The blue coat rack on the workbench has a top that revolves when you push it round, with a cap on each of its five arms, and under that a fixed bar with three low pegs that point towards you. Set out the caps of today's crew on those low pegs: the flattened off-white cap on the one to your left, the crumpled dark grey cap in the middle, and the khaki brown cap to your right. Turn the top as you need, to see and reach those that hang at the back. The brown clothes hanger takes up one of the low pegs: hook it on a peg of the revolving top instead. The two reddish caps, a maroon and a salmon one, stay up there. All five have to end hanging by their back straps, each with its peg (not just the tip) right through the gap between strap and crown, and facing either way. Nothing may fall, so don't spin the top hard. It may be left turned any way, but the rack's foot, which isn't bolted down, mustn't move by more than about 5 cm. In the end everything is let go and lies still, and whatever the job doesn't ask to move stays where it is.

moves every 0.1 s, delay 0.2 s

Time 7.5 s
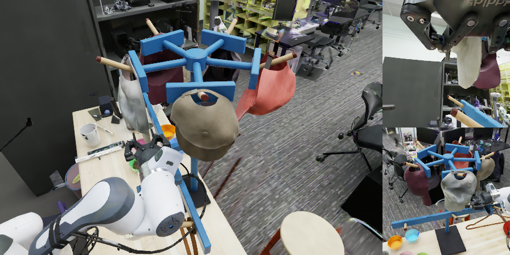C541 R463636396465508593406501465055e381683307

R500501497499497501460
R501501497499498501460
R502501498499499500460
R501501499499500500469
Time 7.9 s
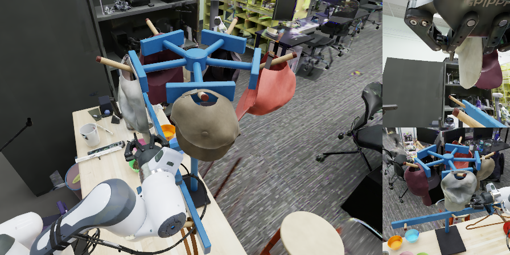C541 R462636395464508593407501464041e382683307

R501501499499500500479
R501501499499501500487
R504501499499502500489
R505501498499503500490
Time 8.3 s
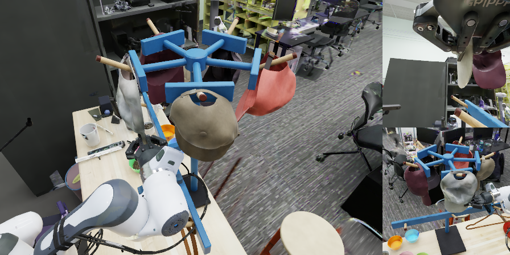C541 R461636395461508592408501461011e384684309

R505502499499503500490
R505502499499502501490
R505502499
R505502499
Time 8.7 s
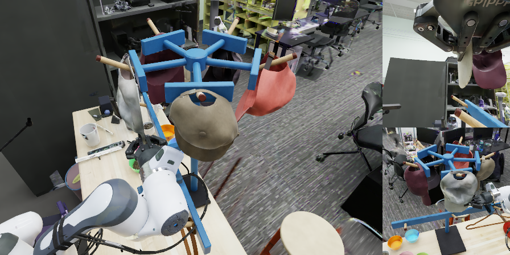C541 R461636395461509592408501461009e384684309

R505502499
R504502500
R504502500
R504502500
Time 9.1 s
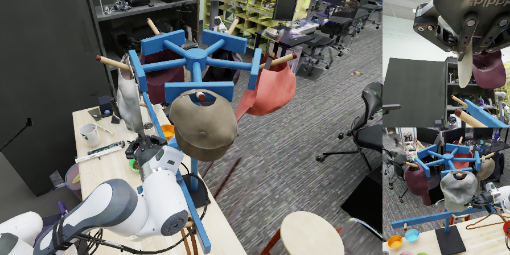C541 R461636395461509592408500461009e383684308

R504502500
R504502500
R504502500
R504502500
R504502500
R504502500
R504502500
R504502500
R504502500
R504502500
R504502500
R497498497
R490493494
R479489490
R468485488
R459481488
R453478489501500500493
R458479495502499500495
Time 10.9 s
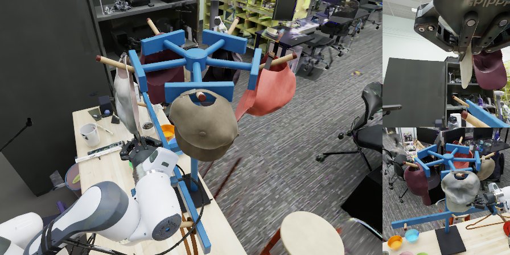C541 R458634391463510592407500463006e380683305

R454477498502498501495
R449474500503496501500
R451476503503495501496
R448475501503495500496
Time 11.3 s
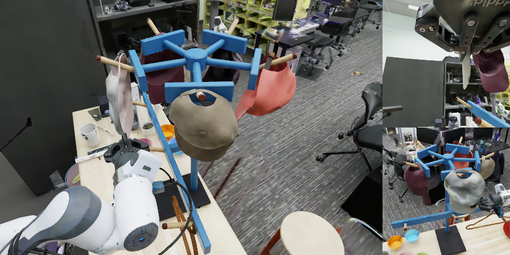C541 R450629385467512594406500467004e371681298

R446474499503495500496
R450476500503494500496
R446479498503494500496
R442482497504494501496
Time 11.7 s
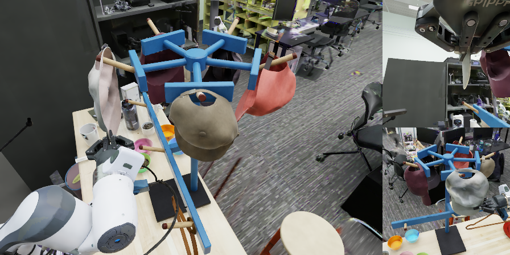C541 R441623382468512594405500467004e364679294

R442485497504494501497
R440497503504494500497
R439508511505494500497
R443513516505493500497
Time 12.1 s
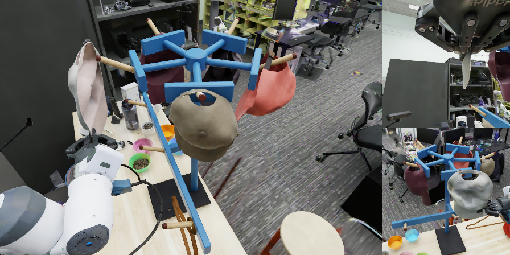C541 R430619379468512594405500468004e356679290

R451520528505493499497
R460524536506493498497
R466526543507493498497
R470519536506493498497
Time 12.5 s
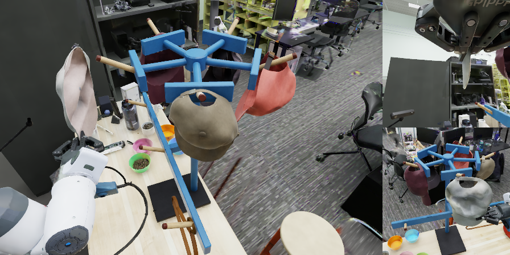C541 R422624381469513594405499469004e348680284

R470519536506493498497
R471520536506493498497
R470523539507494498497
R472517532506494498497
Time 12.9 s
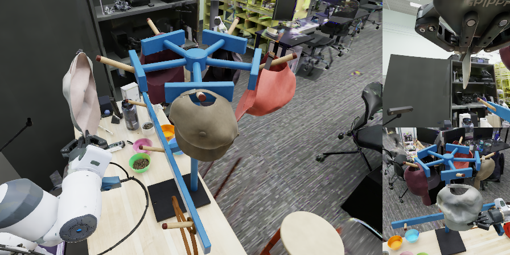C541 R419632391468512594405501468004e346682283

R471519533506494498497
R472520534506495498497
R472523538506495498497
R473518531506495498497
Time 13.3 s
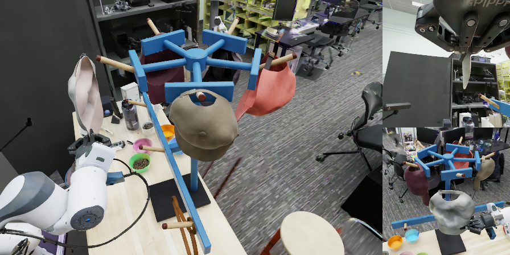C541 R418638399467512594406502467004e346683282

R473519532506494498497
R473520534506494498497
R473523539506494499497
R475517532506494499497
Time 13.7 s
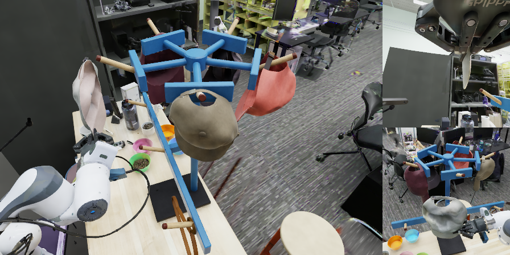C541 R416647409468512594406505467004e346683282

R476519534506494499497
R477520536507495499497
R477524540507495499497
R477519533506494500497
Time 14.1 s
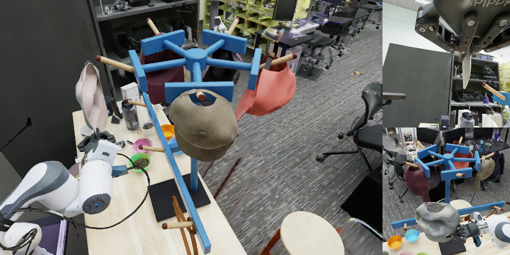C541 R414654418468511594406507467004e347683282

R477521534505494500497
R478521536505495500497
R478525540506495499497
R478520534505495499497
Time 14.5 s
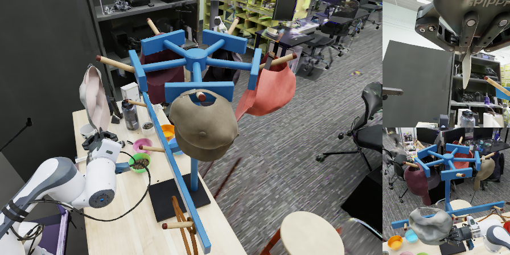C541 R412661427468510594406509467004e351684283

R479522535505495500497
R480523536504495500497
R480527540504496499497
R480522533504496499497
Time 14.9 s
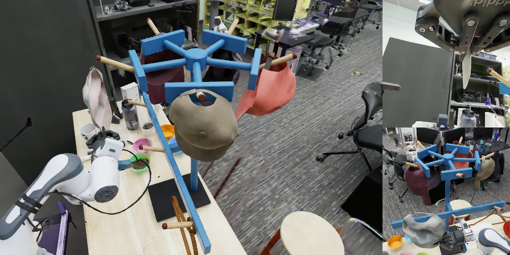C541 R411668436467508594406511466004e356684285

R482524533504496500497
R485527533504496500497
R487531535504496500497
R491535536503496500497
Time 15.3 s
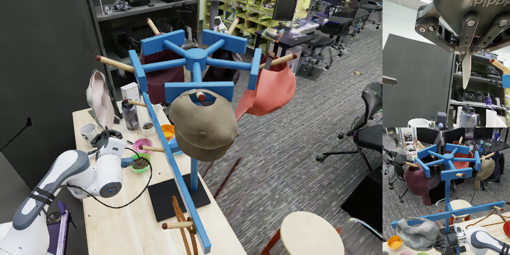C541 R410675445467508594407512466004e362684288

R493537535503496500497
R495534531503496500497
R499533528503496500497
R503530525503496500497
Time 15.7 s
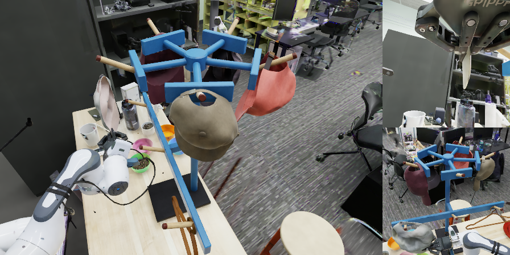C541 R411685452467507594407513466003e369686292

R505526522504496500497
R501516517504496500497
R498512515503496500497
R496508514503497500497
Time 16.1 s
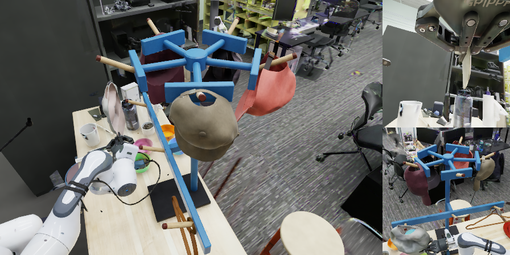C541 R416698459467508594407513466003e377688297

R496508513503497500497
R495508513503496500497
R493506512503496500497
R492505511504496500497
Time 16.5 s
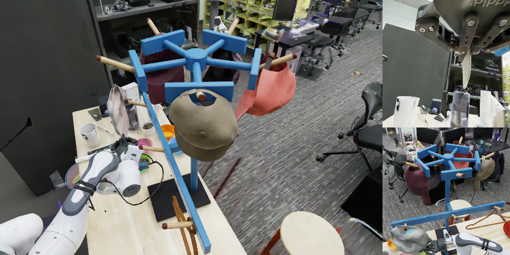C541 R419702461467508594407513466003e381689300

R491503511504496500497
R491503510504496500497
R491502510504496500497
R490500509504496500497
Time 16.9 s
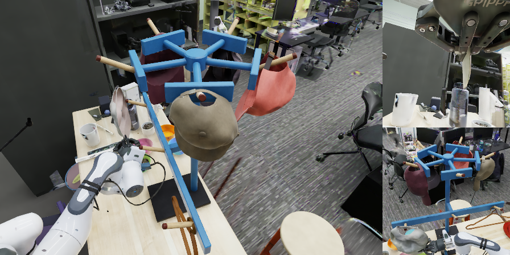C541 R421706463467508594407512466003e383690301

R489498508504496500497
R488496507504496500497
R487494506504496500497
R487494506504496500497
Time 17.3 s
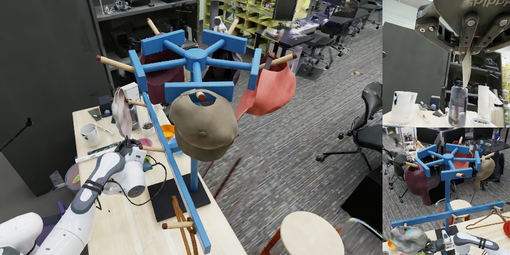C541 R422707463467508594407512466003e384690302

R486494506504496500497
R487494505504496500497
R490495503503497500497
R494496500502498501497
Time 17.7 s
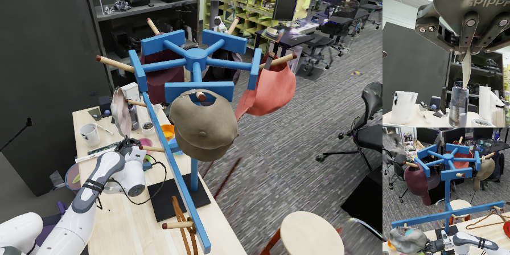C541 R420707465466507594407513465003e384691303

R497497498
R498498497
R499499498
R500500498
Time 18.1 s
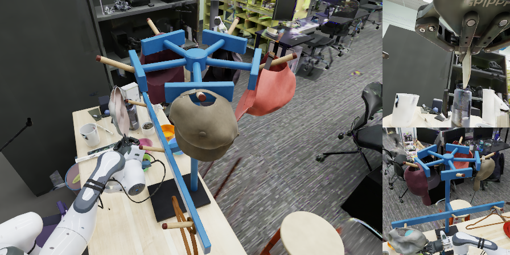C541 R419706466464505593408514463003e385692303

R500500498
R501500498
R501500498
hold
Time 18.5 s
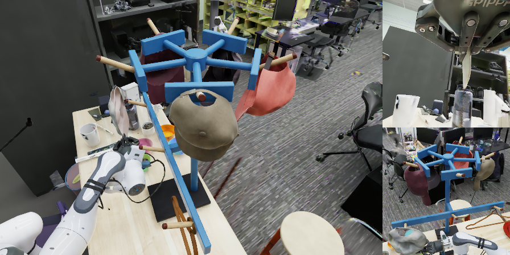C541 R418706465463504593408514463003e385692303

hold
hold
hold
hold
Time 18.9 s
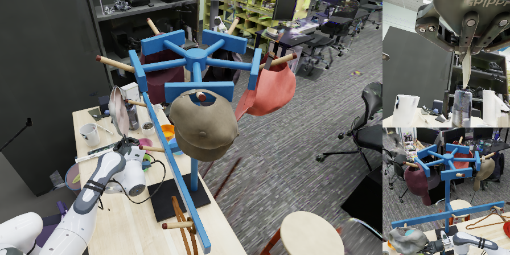C541 R419706465463504593408514463003e385692303

R505506502
R511511504498501500497
R518515506
R523518509497501500497
R525519513
R526519515
R525521516499499500497
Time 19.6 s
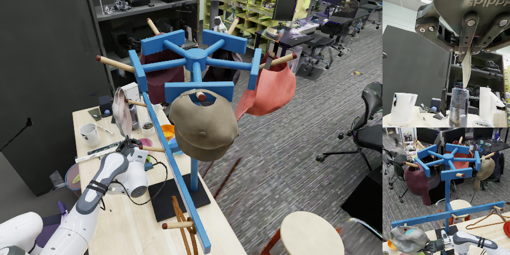C541 R423708465465505594407512465003e386692304

R524522516499499501497
R518519513
R515518512499499502497
R512517511499499502497
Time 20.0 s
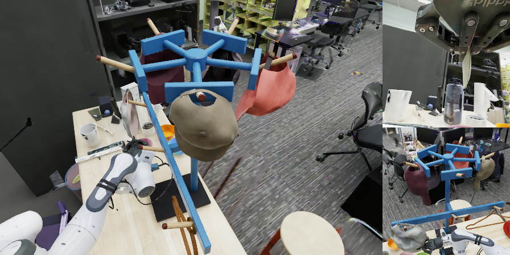C541 R429713468465505594407510465003e390693308

R511517510499499503497
R509515509499499503497
R507514508499499504497
R505514508500499505497
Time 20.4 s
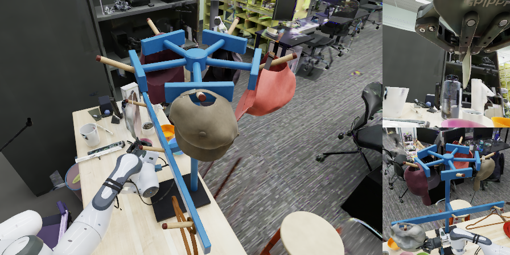C541 R433716470466505594407508465003e392694311

R504514508500498505497
R504514508500498506497
R504513508500499506497
R503510507500499505497
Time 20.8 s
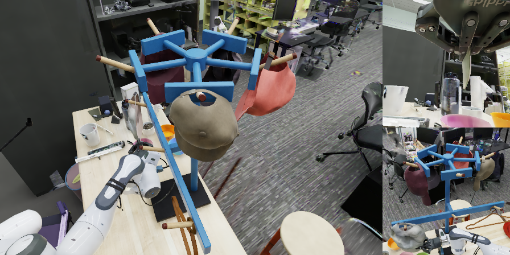C541 R434719471465505594406505465003e393695312

R502508507500499504497
R502506506500499503497
R502505506
R502505506
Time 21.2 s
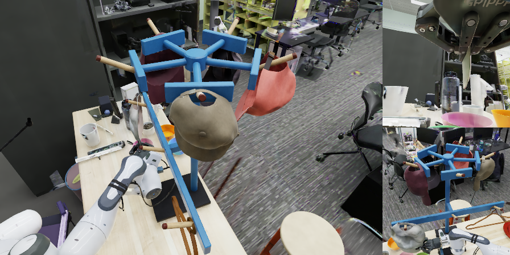C541 R434721471465504594406503465003e394696313

R501506505
R501506505
R501504503
R501502501
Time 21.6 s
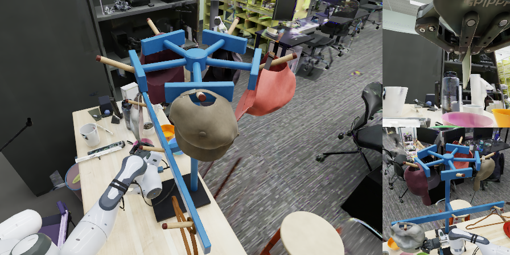C541 R434721472465504593407501465003e395697314

hold
hold
hold
hold
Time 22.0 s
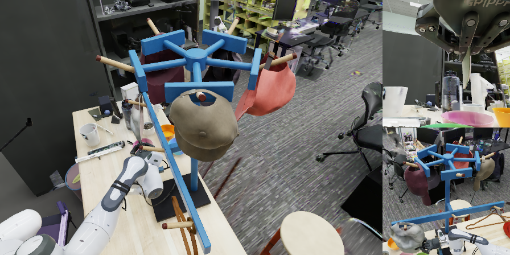C541 R435722473464503593407500464003e396700314

hold
R499499499500500500537
R499499499500500500537
R499499499500500500534
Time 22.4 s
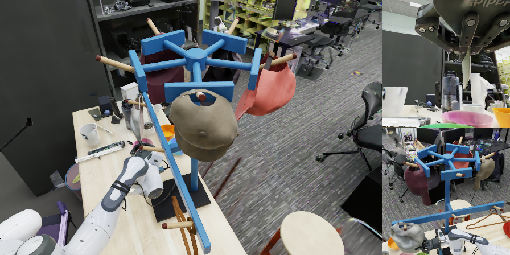C541 R435722473464503593407501464004e396700314

R499499499500500500524
R499499499500500500515
R499500499500500500505
hold
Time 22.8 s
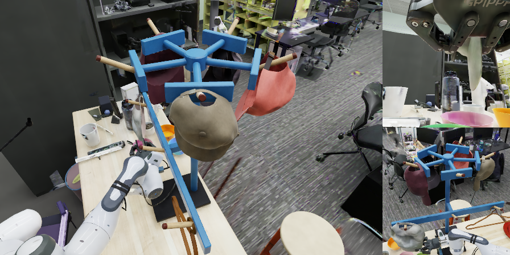C541 R435722473464503593407501464037e396700314

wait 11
R505499486500504500500
R511499472500509500500
R512499473500509500500
R513497467500512500500
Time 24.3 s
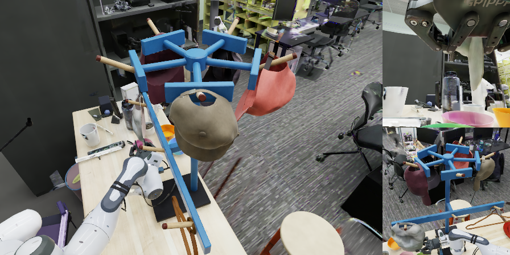C541 R435722471465503594406501465040e395700312

R513496465500515500500
R510496469500515499500
R504494465499517499500
R499492462498520499500
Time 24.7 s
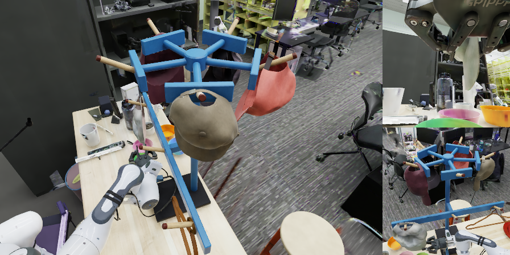C541 R439721462473504596404500473040e390699305

R497493468499518499500
R489491466497520499500
R485490465495522499500
R486492474496517499500
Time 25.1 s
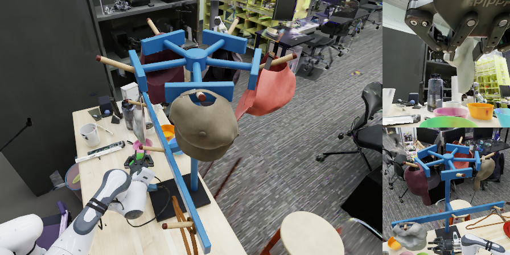C541 R440719450491507599400499491040e379696293

R484491470495518500500
R486490465495520502500
R489491471496517502500
R491490465498518504500
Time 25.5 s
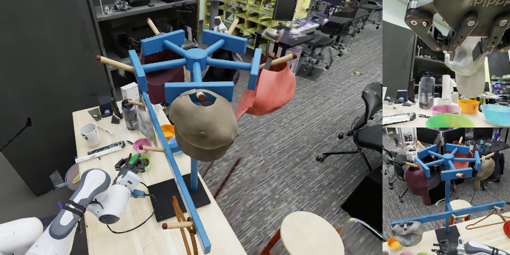C541 R436716441510513599400500510040e368694286

R495489460499519506500
R498489463500518506500
R501487459502517507500
R505487456504517508500
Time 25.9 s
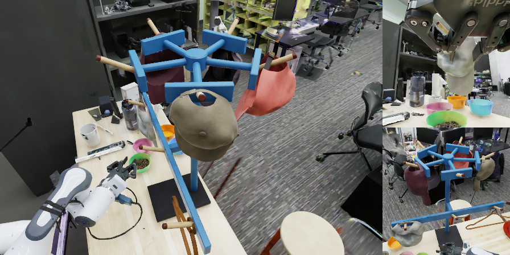C541 R433713431526518595404497527040e358692281

R508488457504516508500
R512487456506516510500
R515487455508516511500
R516487458508514511500
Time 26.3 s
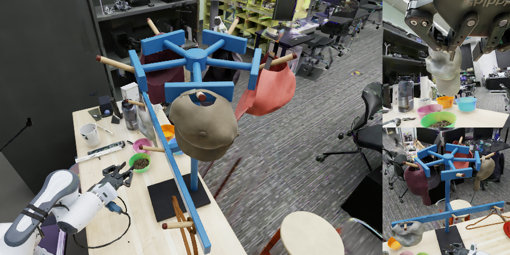C541 R434710420539518590409489541040e347691278

R517487457509514511500
R518486456510514511500e470502495
R517486460510513511500
R518485459510513511500
